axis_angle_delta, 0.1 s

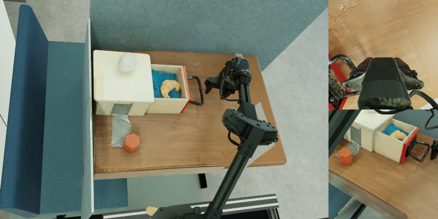R 412 -161 31, 0 -1 -100, -33 -95 1, 46. Camera -6 251 788, 41 -27 -87, -10 -96 25

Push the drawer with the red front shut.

position: 0.1 0.2 0.1; rotation: 0.34 0.59 -0.74 0.3; gripper: 4.6
